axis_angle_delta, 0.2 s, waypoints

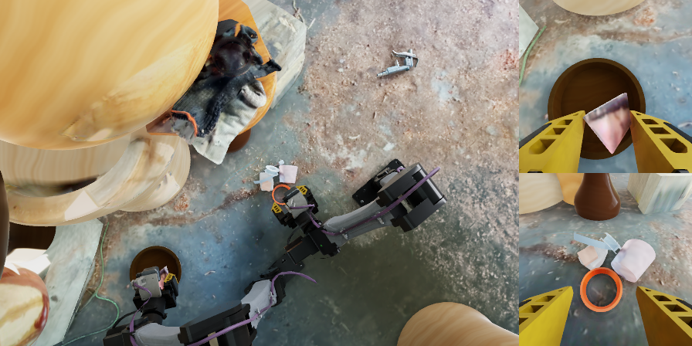R 166 38 51, 82 -8 -56, -8 -100 4, 75. L 227 493 58, 54 -25 -80, -47 -88 -4, 51. Camera 174 145 994, 11 -9 -99, -64 -77 0

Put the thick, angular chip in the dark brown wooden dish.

right position: 1.0 0.3 -2.4; rotation: 0.40 0.19 -0.90 2.4; gripper: 7.6
left position: -0.2 0.4 -2.0; rotation: -0.94 0.33 0.11 1.3; gripper: 3.7
